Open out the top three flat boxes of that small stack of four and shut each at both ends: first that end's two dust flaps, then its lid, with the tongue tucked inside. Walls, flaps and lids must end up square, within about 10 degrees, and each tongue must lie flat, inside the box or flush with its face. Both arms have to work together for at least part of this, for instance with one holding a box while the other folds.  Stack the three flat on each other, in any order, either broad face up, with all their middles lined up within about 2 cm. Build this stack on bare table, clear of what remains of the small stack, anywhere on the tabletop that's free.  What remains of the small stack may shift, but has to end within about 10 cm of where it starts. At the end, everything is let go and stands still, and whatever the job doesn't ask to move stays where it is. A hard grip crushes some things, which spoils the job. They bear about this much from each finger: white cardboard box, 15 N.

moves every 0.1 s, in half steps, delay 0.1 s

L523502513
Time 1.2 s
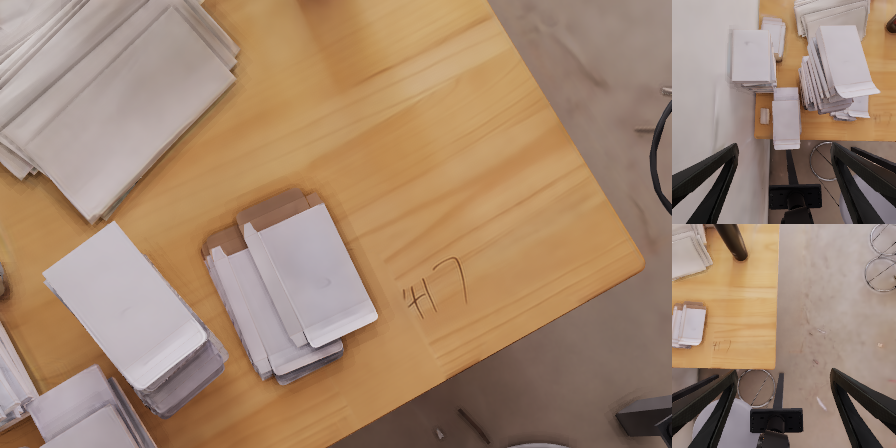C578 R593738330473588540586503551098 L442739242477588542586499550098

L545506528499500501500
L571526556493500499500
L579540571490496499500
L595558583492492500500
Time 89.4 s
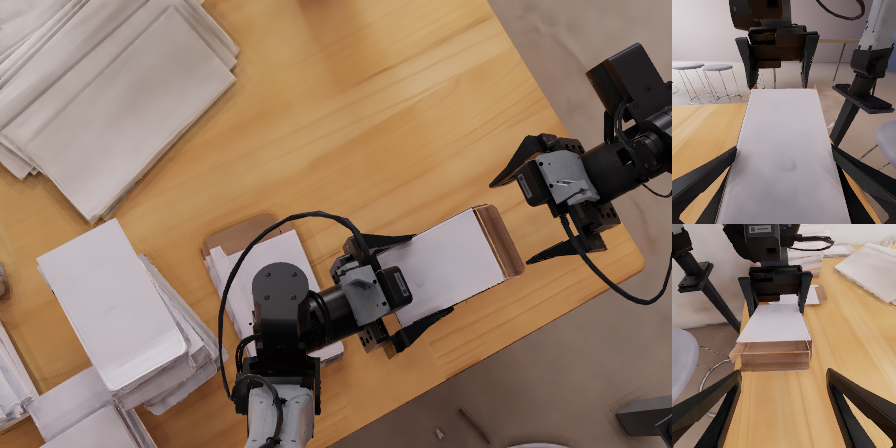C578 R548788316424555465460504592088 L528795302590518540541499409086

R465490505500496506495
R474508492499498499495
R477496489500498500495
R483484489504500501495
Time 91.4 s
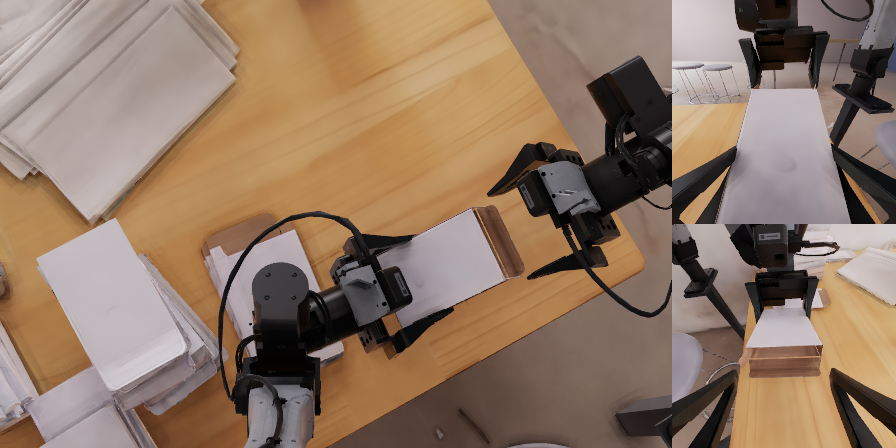C578 R548788311424553463460506591098 L528795302590518540541499409086

R494484497506498505500
R494484497506498505500
R496484496504498504500
R496484496
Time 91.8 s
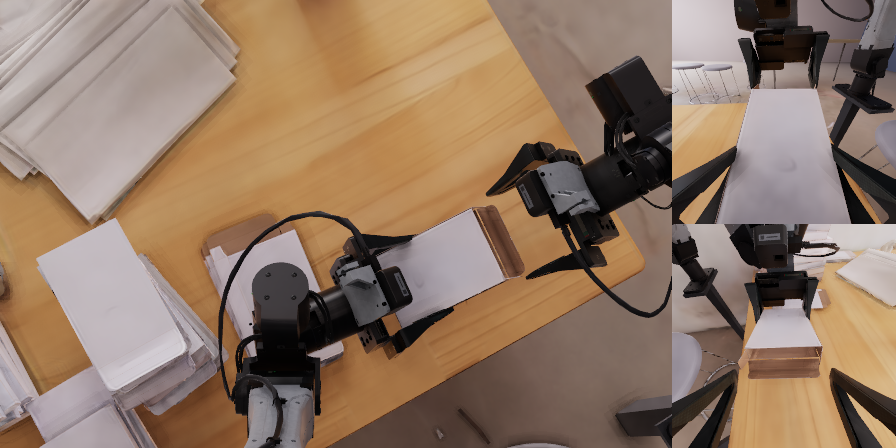C578 R548788312424553464460505592098 L528795302590518540541499409086

R496486496
R497490497
R499494499
hold
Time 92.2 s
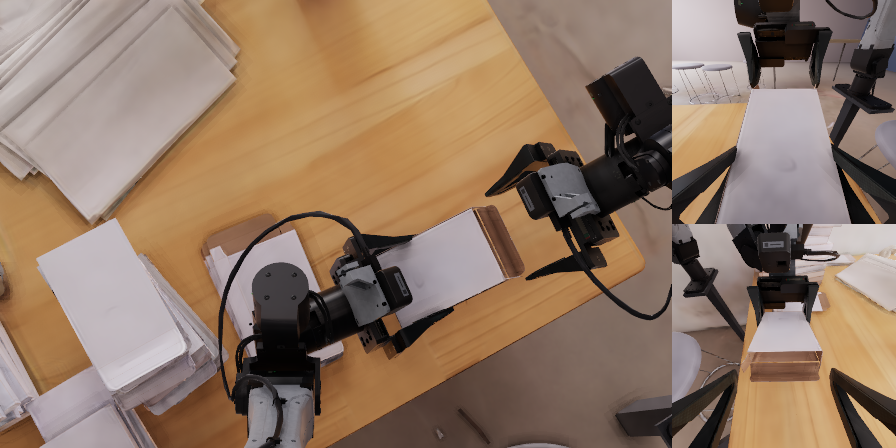C578 R548786311423553464459503591098 L528795302590518540541499409086

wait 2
R507494496500500506495
R514490491502500510495
R515492475499500507495
R509494462497496506495
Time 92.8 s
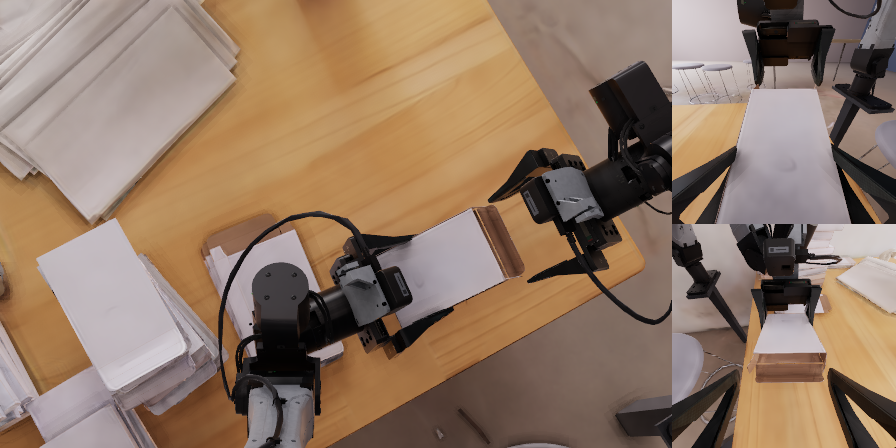C578 R549785309422551463459503591092 L528795302590518540541499409086

R507504469500498500495
R506512476503500494495
R498516482501502493495
R493518488501502493495
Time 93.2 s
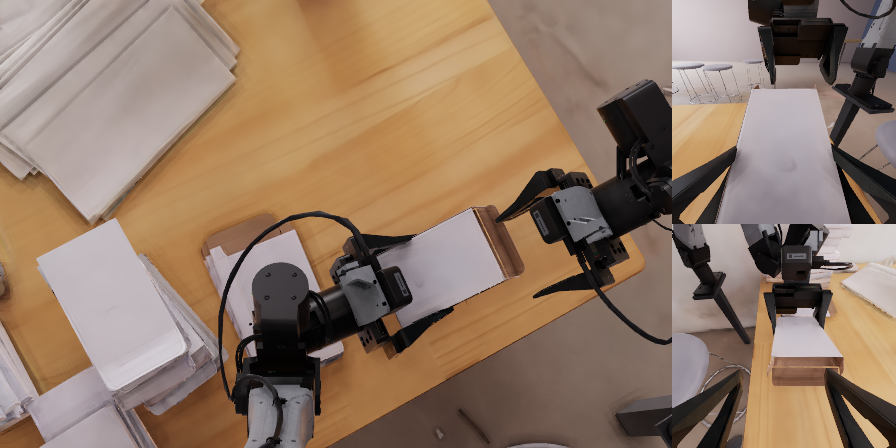C578 R549784304422551463458501591085 L528795302590518540541499409086

R491528492495504490495
R491536495491504489495
R494524521495506490495
R494512547500506494495
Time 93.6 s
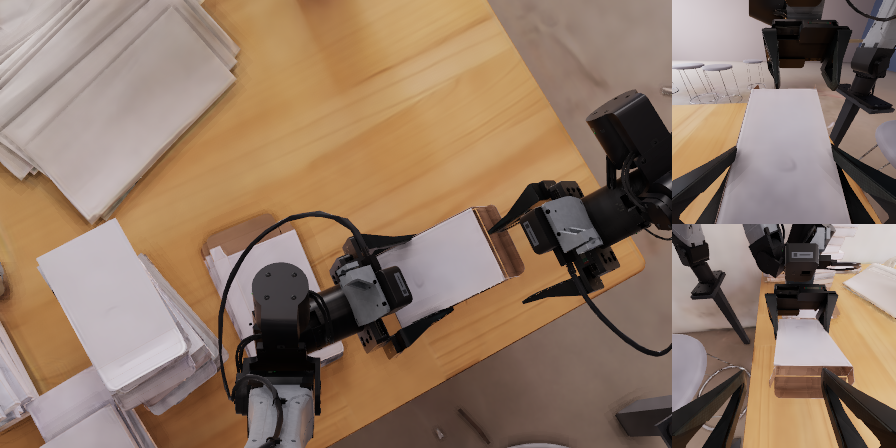C578 R547786303422551463458502591077 L528795302590518540541499409086

R492506555503506497495
R488498557506504500495
R491498541506502500495
R495500531506500500495
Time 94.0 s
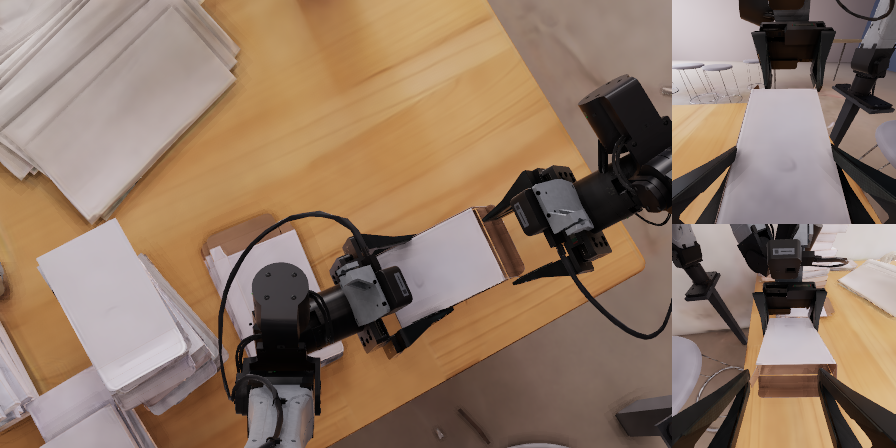C578 R545786308422551464459502591070 L528795302590518540541499409086

R508498529
R518496533506500500500
R518492536507500501519
R513490536511500502519
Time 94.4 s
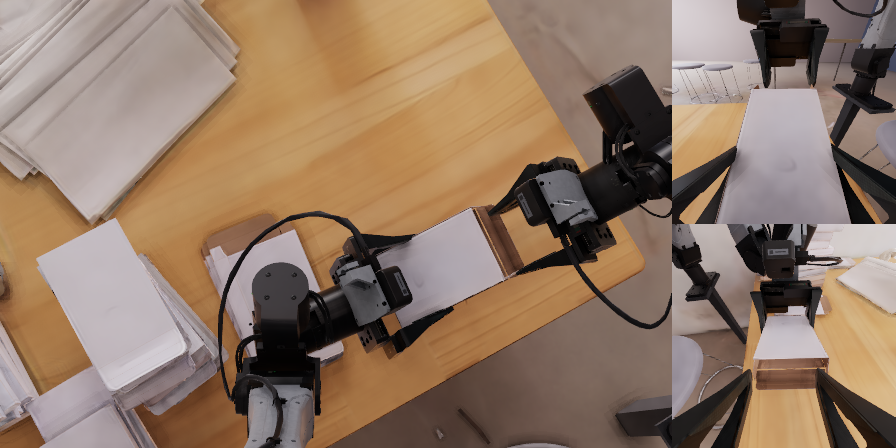C578 R547785310422552464460504591072 L528795302590518540541499409086

R498492526510498504521
R488496513506496503512
R489506503501496501506
R496516499497498497500
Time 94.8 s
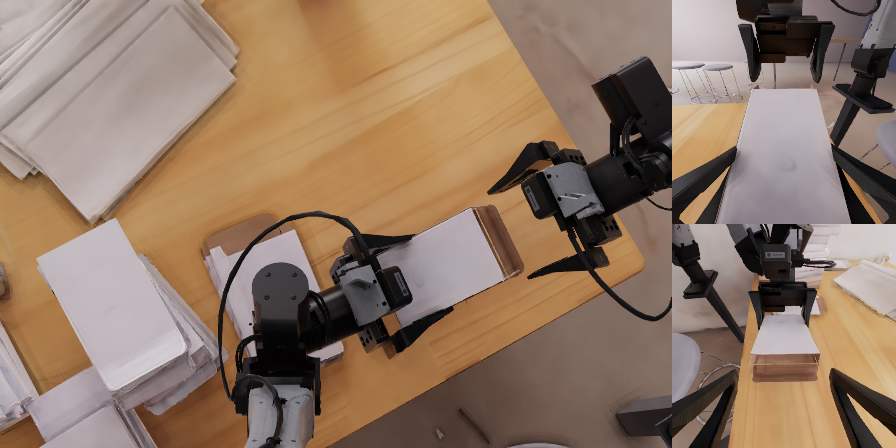C578 R548784311422552465460501591097 L528795302590518540541499409086

R496516499
R497516500
R499516501
R500516503
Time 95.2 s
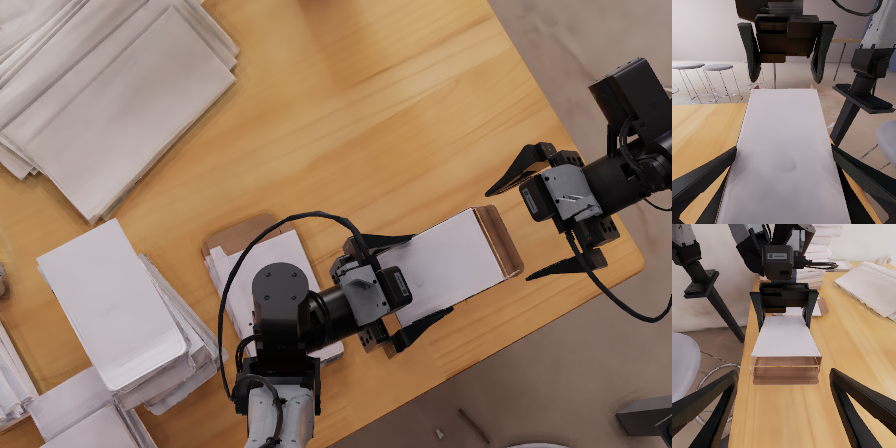C578 R547784311422552464459501591097 L528795302590518540541499409086

R500516503
R500514503
R500508503
hold
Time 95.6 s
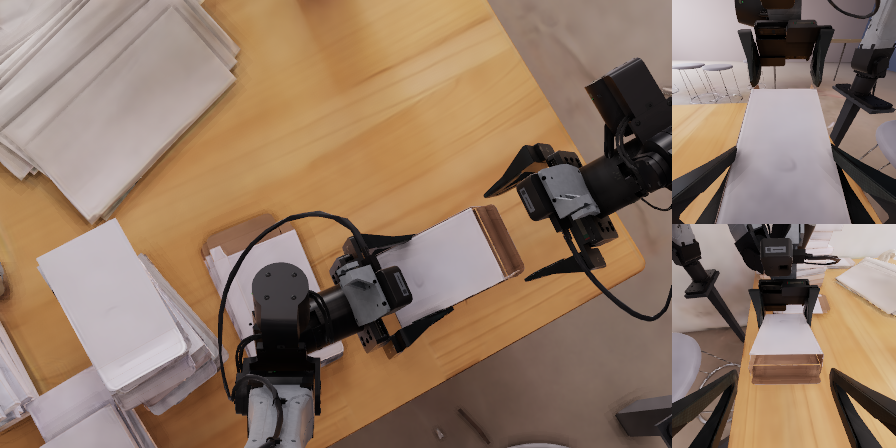C578 R547786311423552463459503591097 L528795302590518540541499409086

hold
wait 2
R494504497
R490508493499498501500
R490512490499500499500
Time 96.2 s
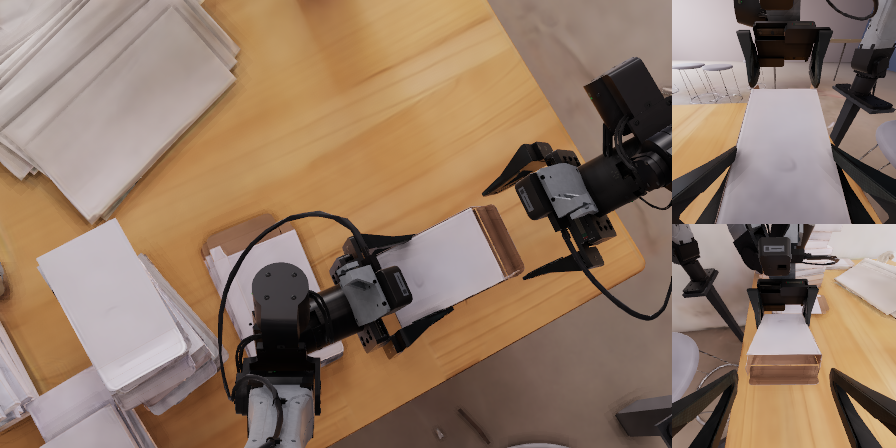C578 R546786311422552464458500591097 L528795302590518540541499409086

R493516488496500496500
R497508492496502496495
R500502497497502497495
R503502497497502497495
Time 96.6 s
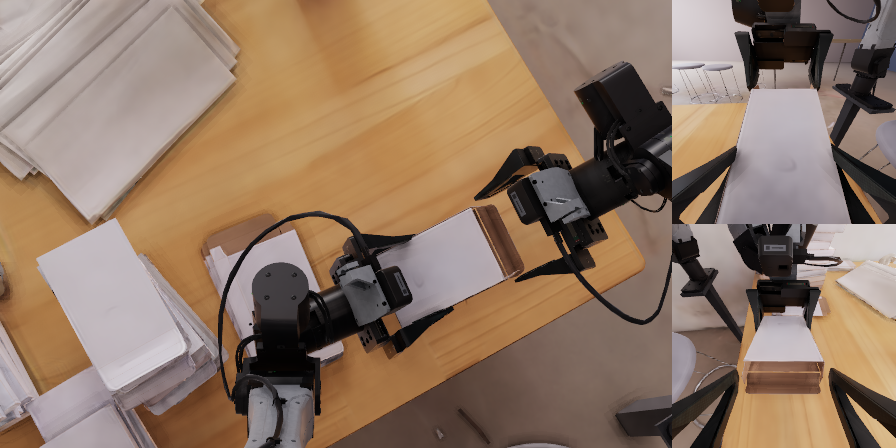C578 R545787311422552464458501591093 L528795302590518540541499409086

R503502497499502499495
R503502497499502499495
R503502497499502499495
R504502496497500497495
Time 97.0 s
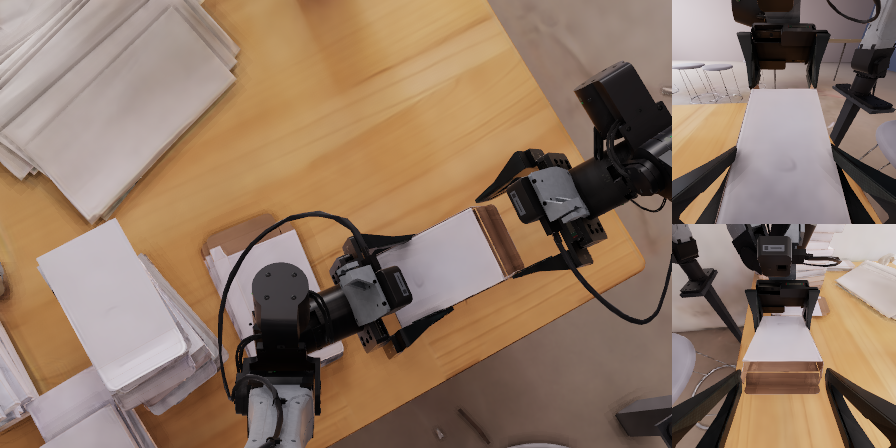C578 R545787311422551464458501591087 L528795302590518540541499409086

R504502496499500499495
R503500497499500499495
R503500497499500499495
R501500499499500499495
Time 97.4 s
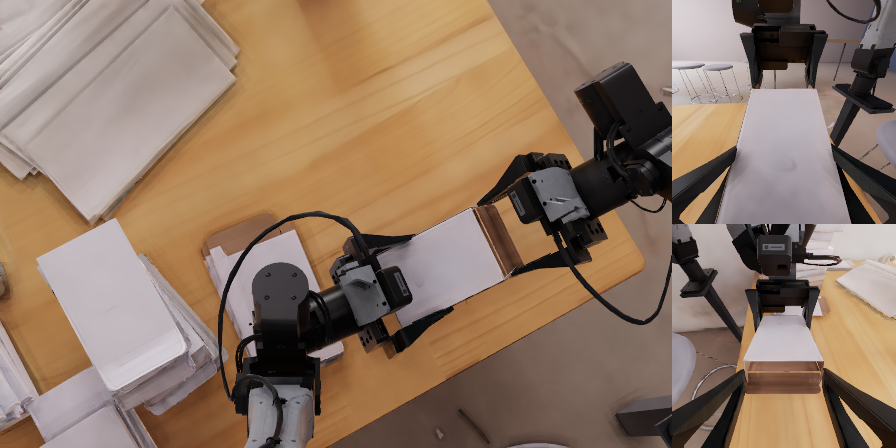C578 R545787311422551464458501591079 L528795302590518540541499409086

R501500499501500499495
R501500499501500499495
R501500499500500500495
R500500500500500500495
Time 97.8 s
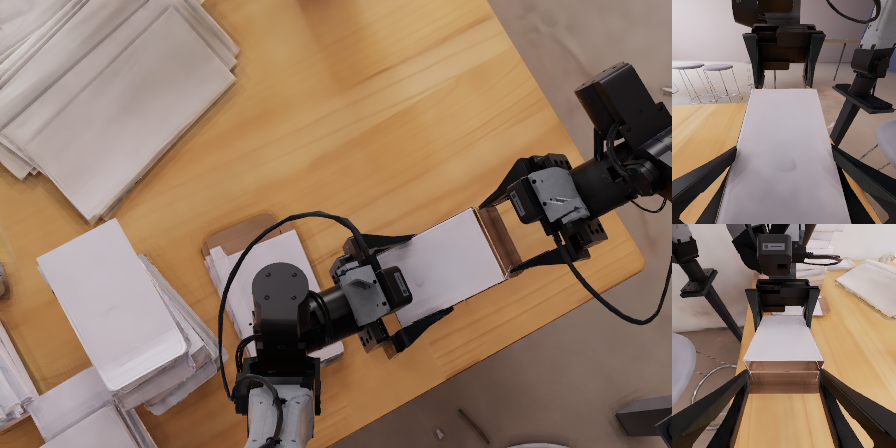C578 R545787311422552464458501591072 L528795302590518540541499409086

hold
hold
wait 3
R498502496501500499495
R497504494500500497495
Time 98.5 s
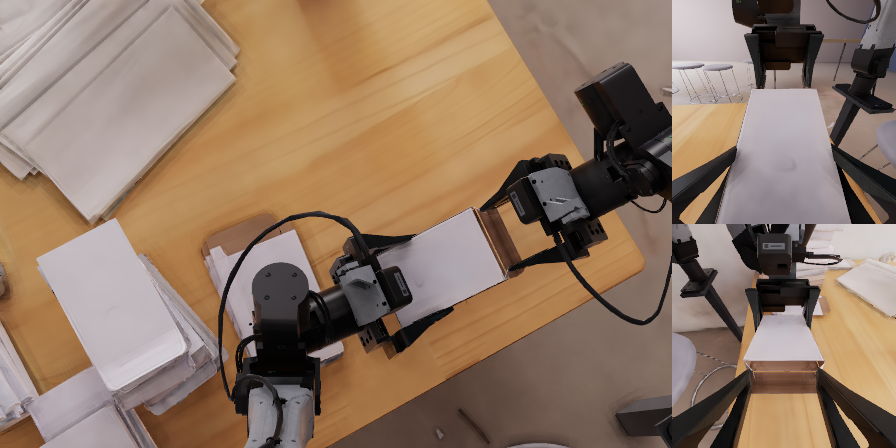C578 R545787310423552464458501591067 L528795302590518540541499409086

R494504492500500497495
R491502495
R490500496
R489498498
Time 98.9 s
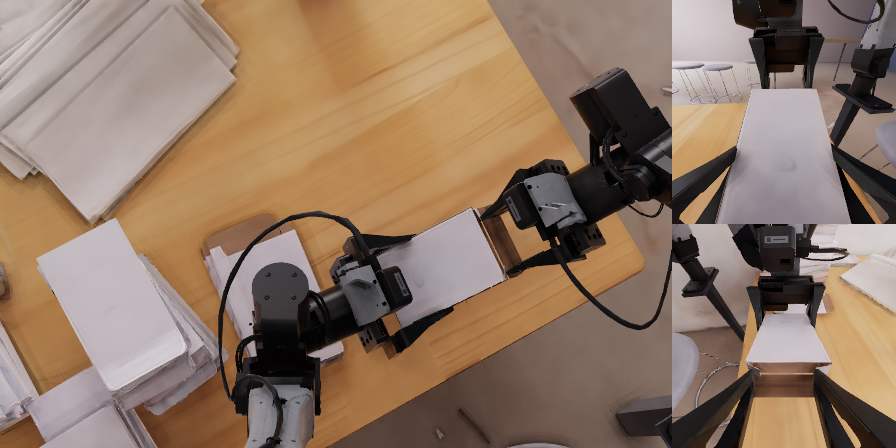C578 R544788309424553463458503591062 L528795302590518540541499409086

R489496500
R490494502502502504500
R490494502
R493494499
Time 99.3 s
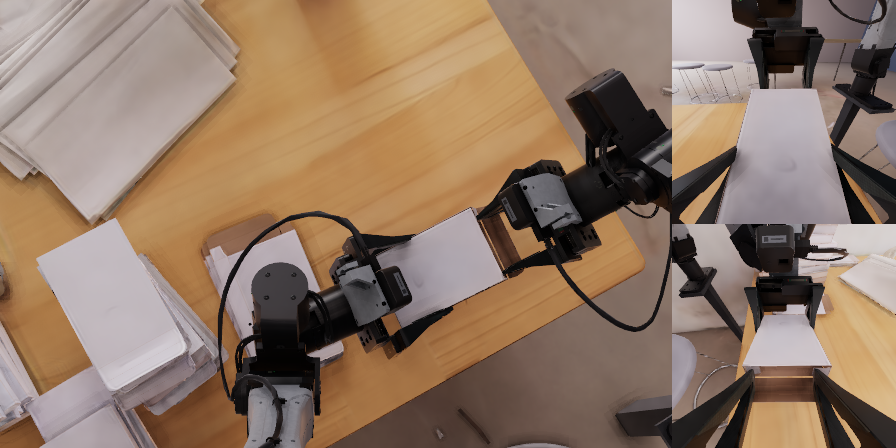C578 R543788309423553464459502591062 L528795302590518540541499409086

R494494497
R494494497
R494494497
R494494497
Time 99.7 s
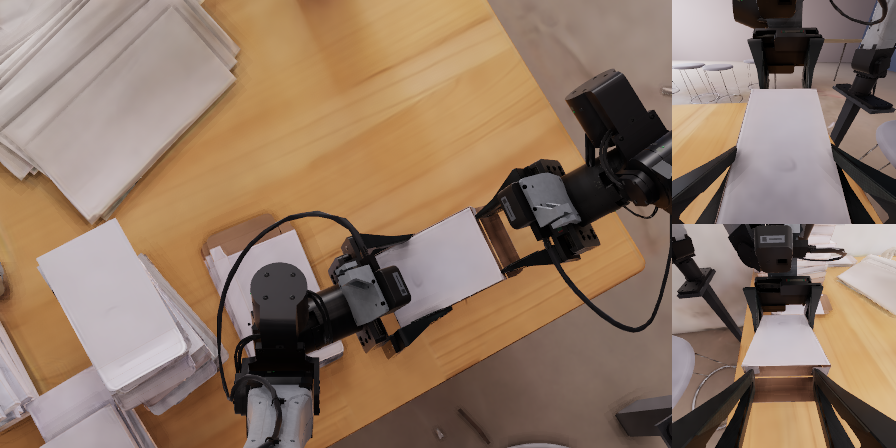C578 R543788309423553464459502591062 L528795302590518540541499409086

R497494497
R497494497
R497494497
R499496499
R499496499
R499496499
R499496499
R499496499
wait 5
R505486513502500504500
R514476526504500507500
R522480529506500505500
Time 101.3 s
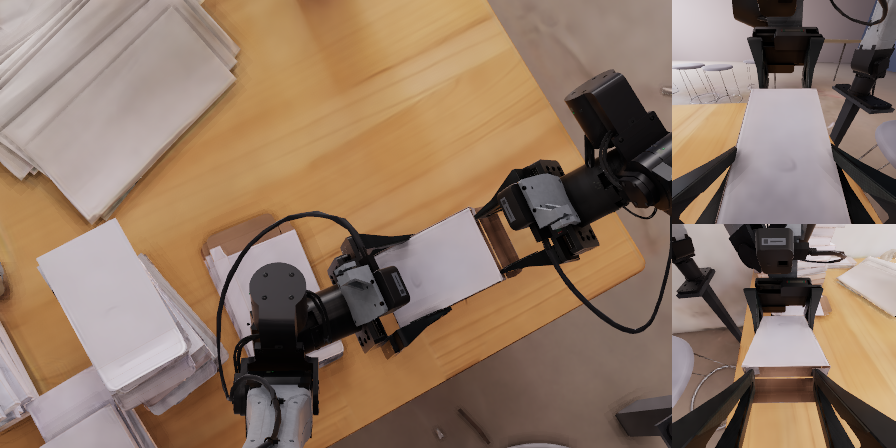C578 R543788309423552464459502591062 L528795302590517540541499409086

R528488532509500503500
R529496527508500500500
R526502522510500498500
R515502522511500500500
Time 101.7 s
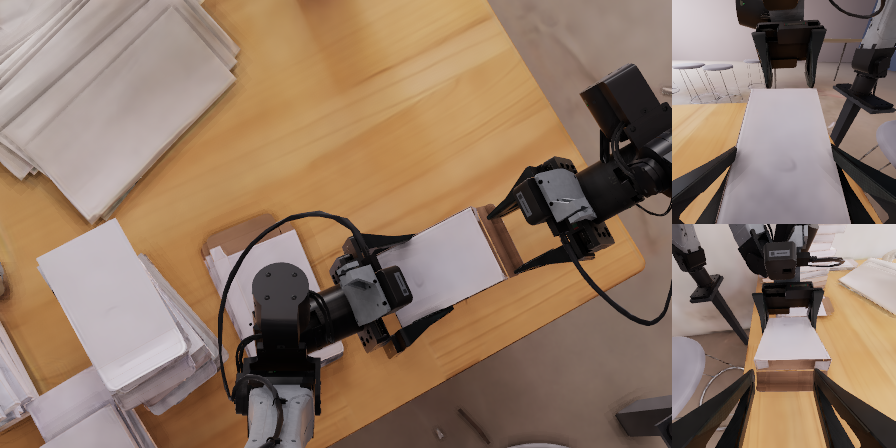C578 R547786309423550461458505590062 L528795302590518540541499409086

R509502522510500498500
R509502522508502497500
R508502524508502497500
R508502524508502497500
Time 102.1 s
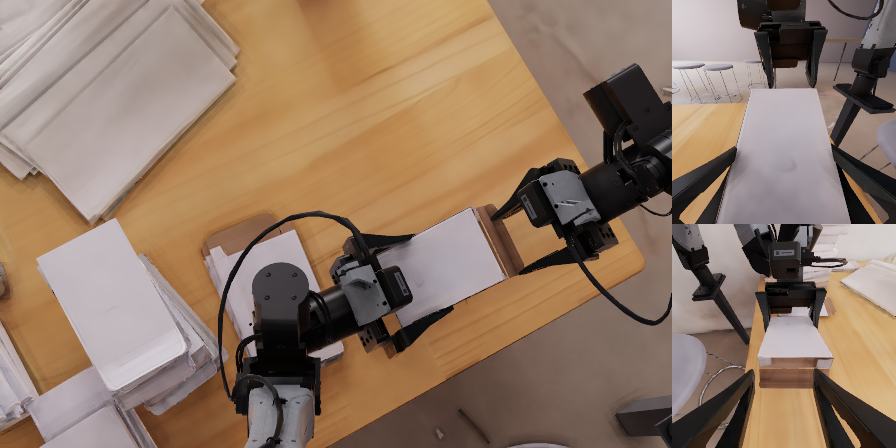C578 R547786308423550461457504590062 L528795302590518540541499409086

R506502525508504497500
R506504522507504498500
R506510514504502496500
R504510507
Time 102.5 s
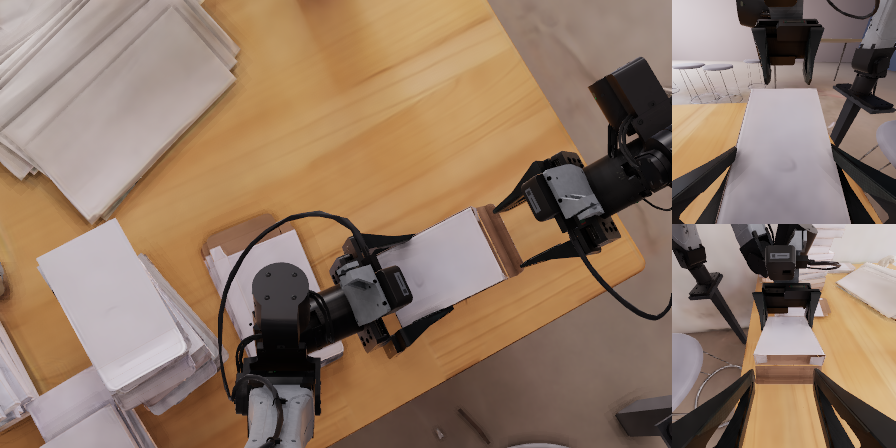C578 R548785311422550463458501591062 L528795302590518540541499409086

R502510504
R501508501
R501506501
hold
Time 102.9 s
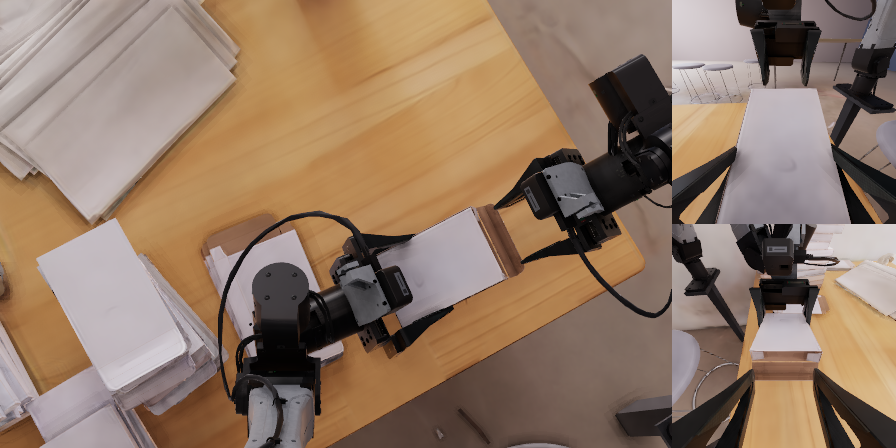C578 R548786312423552464458501591062 L528795302590518540541499409086

hold
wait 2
R514502508497502503495
R529506516496502504495
R534528510493500510495
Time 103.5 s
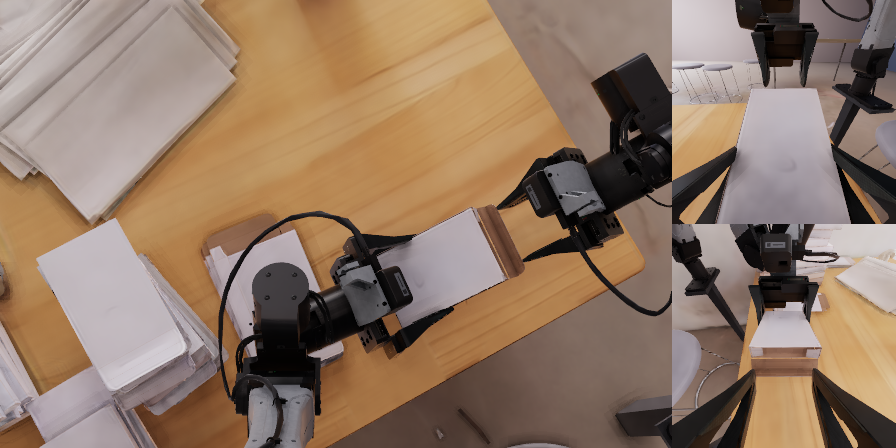C578 R550787312423552464459503591059 L528795302590518540541499409086

R528546499495498517495
R515554487492496523495
R508556477489496523495
R483544465487494523495
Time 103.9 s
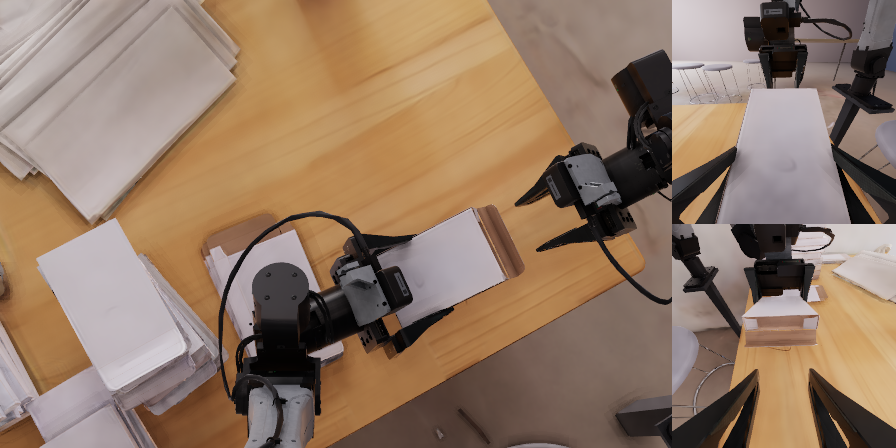C578 R554794315420548463460504592052 L528795302590518540541499409086

R466532454482494522495
R460520449481496518495
R460514443475498512495
R466504452479502502495
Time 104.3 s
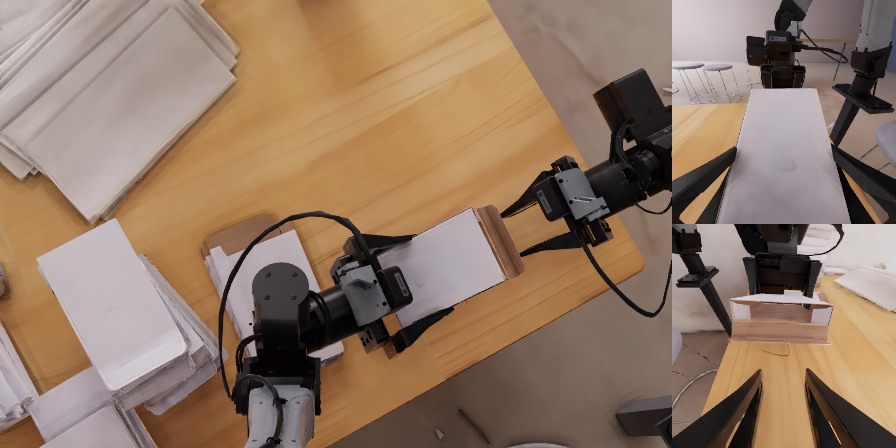C578 R548801313416539462457494590043 L528795302590518540541499409086

R472496460481504496495
R487478482487504496495
R500464506496506499495
R506454508499504504500
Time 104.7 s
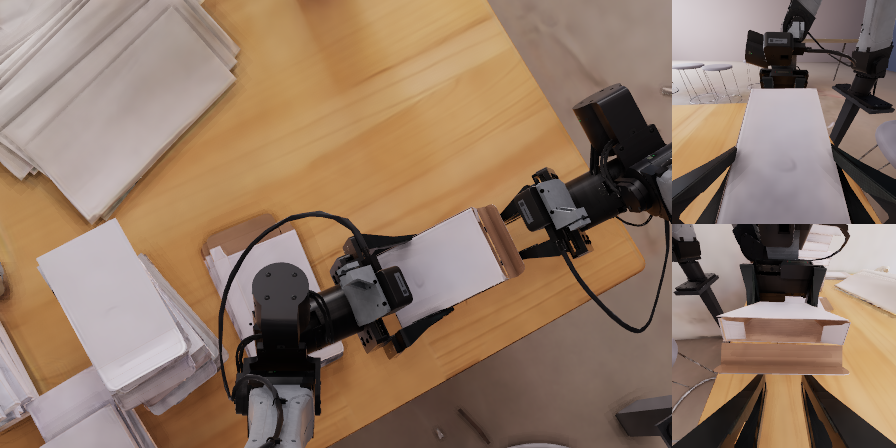C578 R545800310416537461458500591036 L528795302590518540541499409086

R503448508502500510500
R506456505503500506500
R509464505509500503500
R501462496513496498500
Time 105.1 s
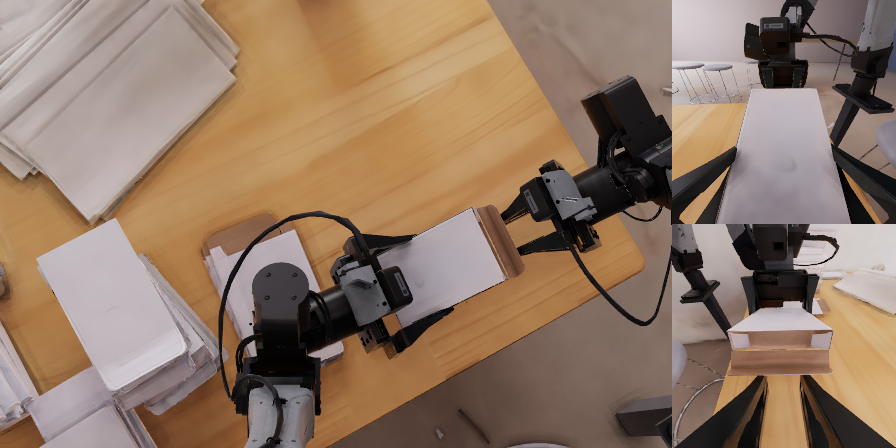C578 R546796311416537462460503591035 L528795302590518540541499409086

R495458490514494494500
R491456492515496490500
R489454495512498490500
R486460492508496491500
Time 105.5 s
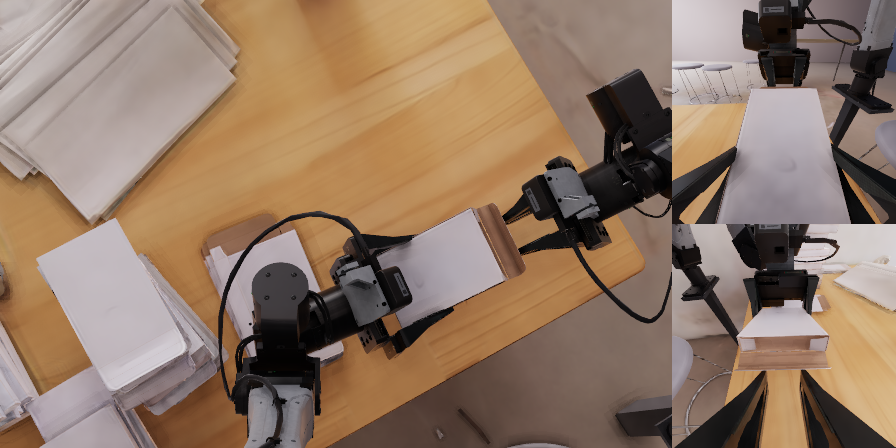C578 R547791311419545463459502591035 L528795302590517540541499409086

R488474492503498491500
R491484483496500502500
R491484472489500512500
R485482472489498515500
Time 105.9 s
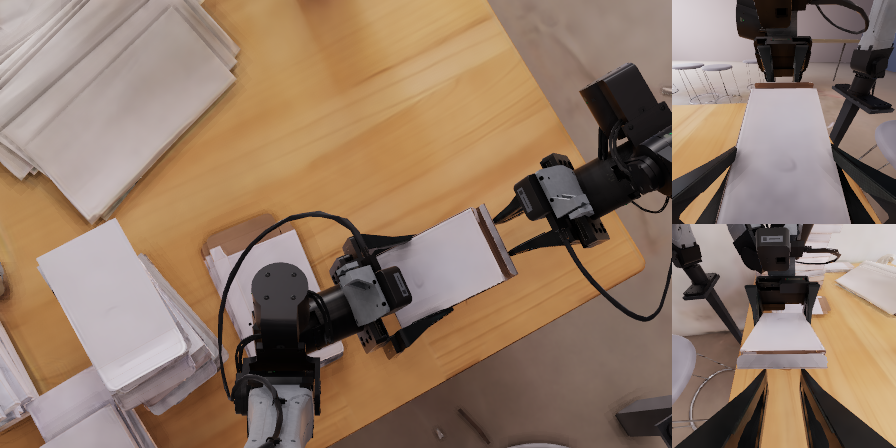C578 R545789312419547463459501591035 L528795302590517540541499409086

R483480468486496515500
R484482476490498510500
R488488483492500506500
R495494482492500503500
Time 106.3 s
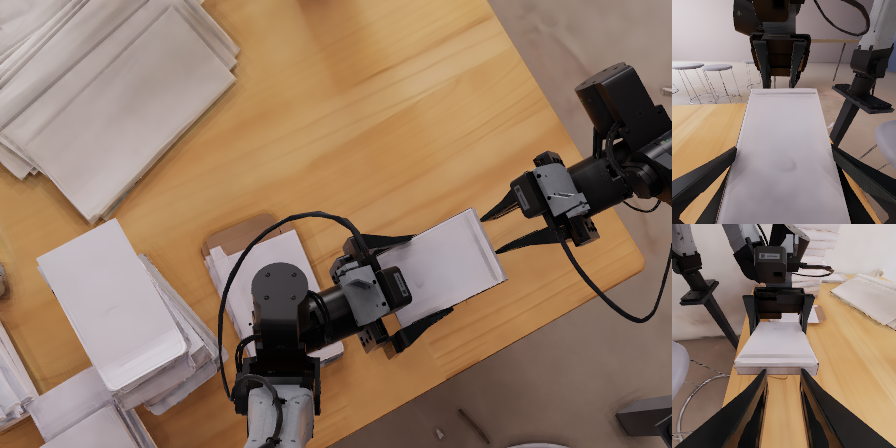C578 R543787312417542463459499591035 L528795302590517540541499409086

R498496479492500503500
R499496477492498503500
R502496474490498502500
R502496474493498502500
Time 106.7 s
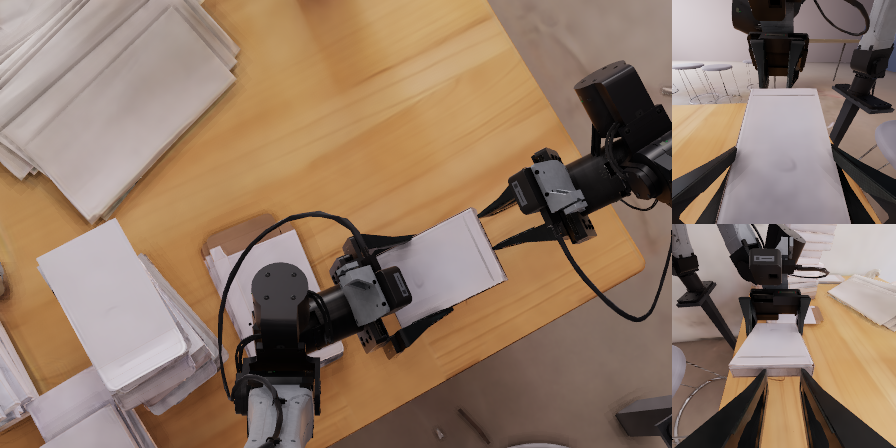C578 R542787313417542464460499592035 L528795302590517540541499409086

R502496474493498502500
R499494480494498503500
R500492489
R498496493
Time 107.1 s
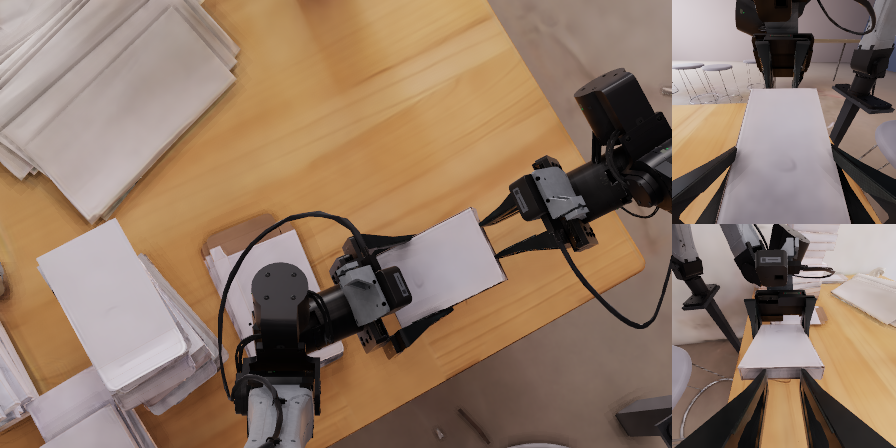C578 R543787310417541463460502592035 L528795302590518540541499409086

R500496494
R498496496
R498496496
R498496496
R498496496
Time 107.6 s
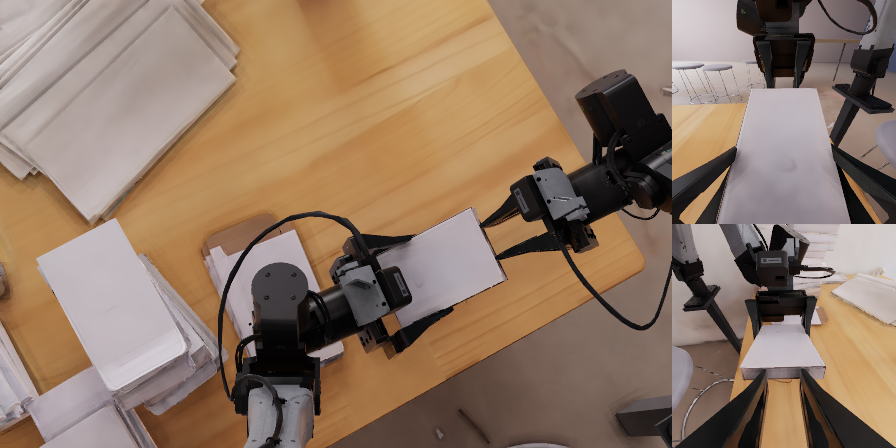C578 R543787309416540462460502592035 L528795302590518540541499409086

hold
R501504501
R500506503
R500506503
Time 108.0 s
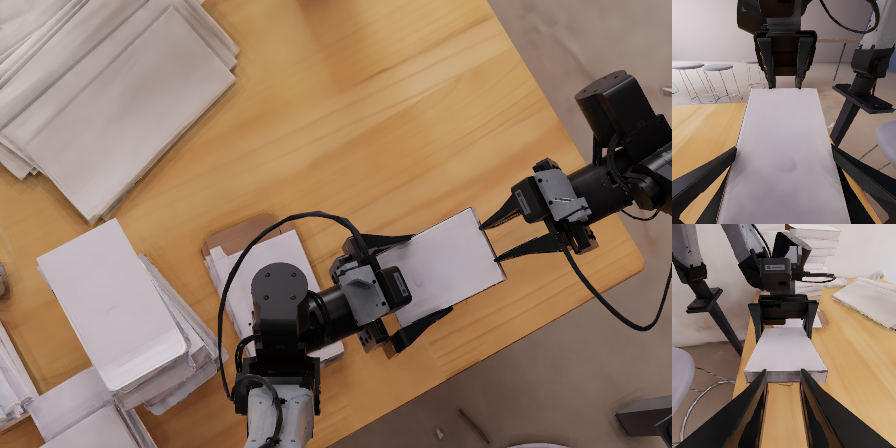C578 R542786309416539462459502591035 L528795302590518540541499409086

R500506503
R519492521500502500511
R538480538499502504511
R545476548511496494520 L505490510500482503500
R540478560531490485515 L509480520497466506500
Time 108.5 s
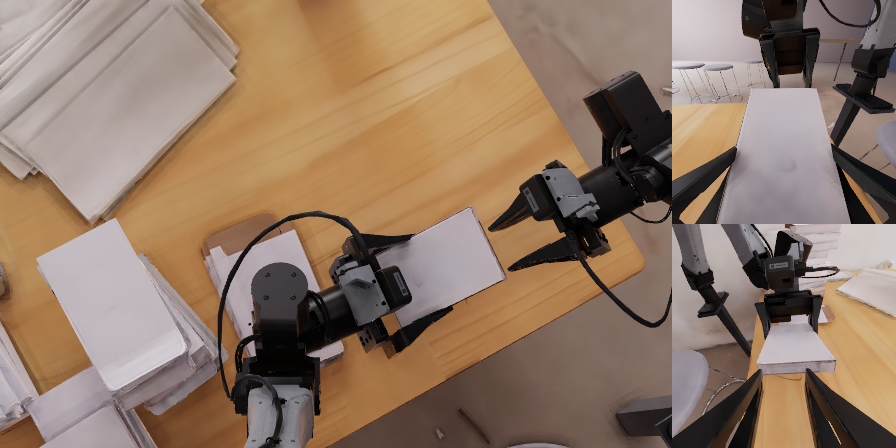C578 R547785308418539459460512591049 L528795302589518541542500409086

R524488542540480477521 L498492564488446507500
R512502531543476472514 L484504611480430509500
R505512524534480466519 L456510673476412511500
R501518520529484464513 L438510716476402511500
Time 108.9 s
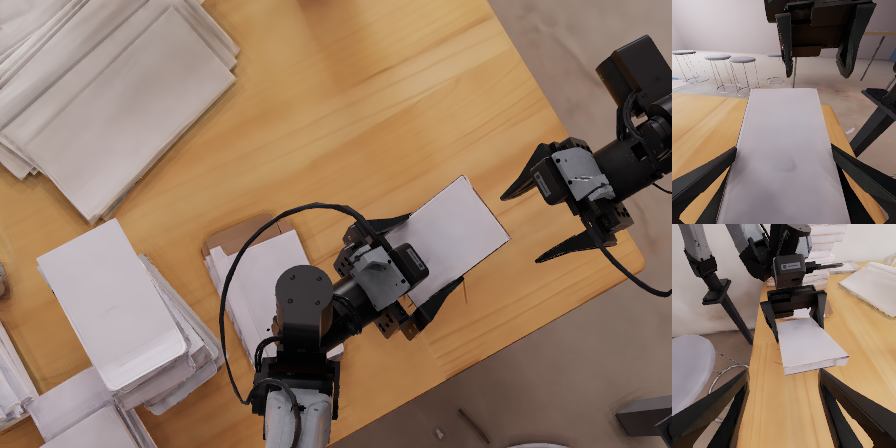C578 R550780312426551457454507588076 L529793312576524560562498422086

R495522517523488464515 L428524732475394512500
R492522517521490465509 L424538728474392514500
R493522516516494471508 L424540689476396514500
R496518519512498476500 L426534652484400515500
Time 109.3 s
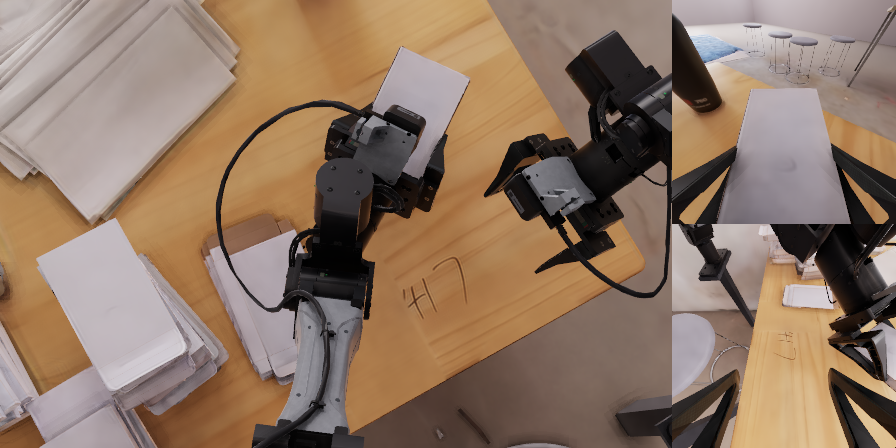C578 R548782311437565457447504585095 L522794349538540583592496461086

R505512515509502484500 L433528598490422510500
R509506514508504491500 L444526563497442506500
R509504514507504493500 L458568518490464505500
R510504510505502494500 L473612491482480505500
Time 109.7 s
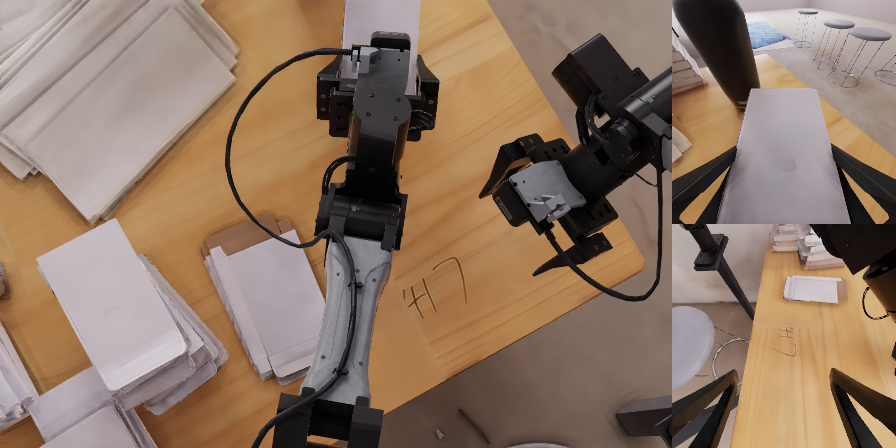C578 R548783311442570458446505584098 L513795366502546589600500497086

R509502511505502494500 L484626479476490505500
R509502511505502494500 L491626475476494505500
R507502510505502494500 L495608476480496503500
R509502511505502494500 L497588480483496503500
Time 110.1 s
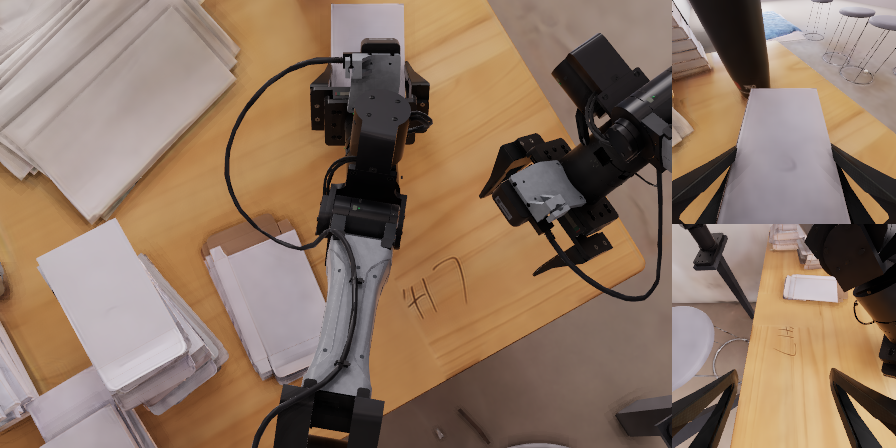C578 R548783311442570459446505584098 L511803365499550586600501501086

R507500510506502497500 L498572484487498502500
R503498508 L498566487487498502500
R503496506 L500566486487498502500
R502498504 L500564486487498502500
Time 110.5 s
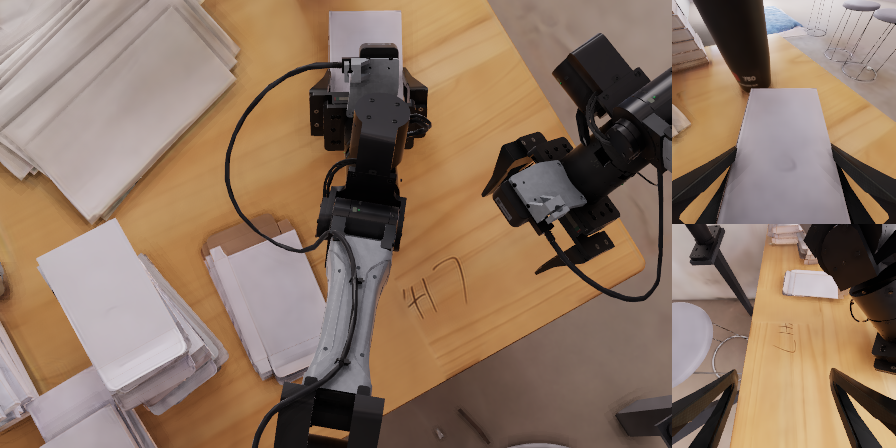C578 R548783312443572460447505584098 L511805364498552586600501502086

L500564486489500503500
L500556489490500502500
L501538490493500502500
L501514496
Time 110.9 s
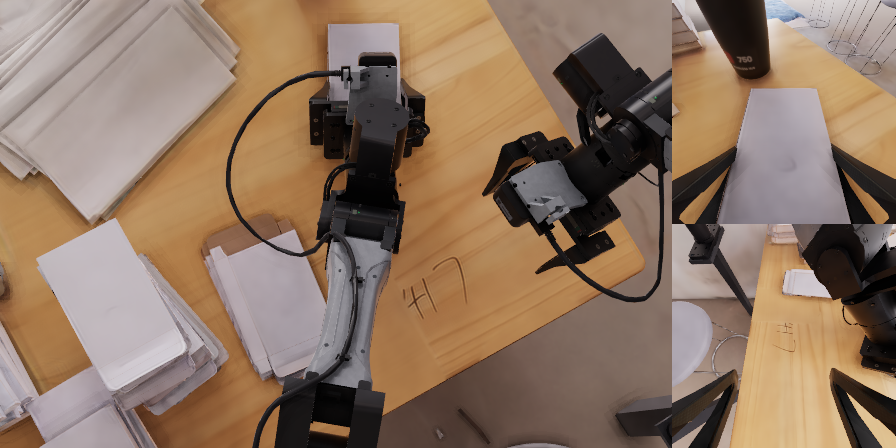C578 R549783312443572460447504584098 L511812363497555583600502502086

hold
hold
hold
L501502499500500500514
L501502499500500500512
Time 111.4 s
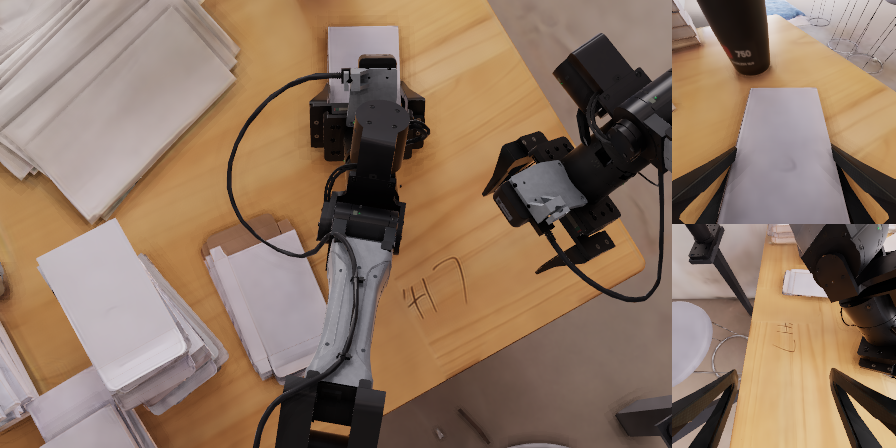C578 R549783312443572460447504584098 L511813362497556583600502502091

L501500499500500500507
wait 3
L504466504506502500500
L503430508510502498500
L505408510513502498500
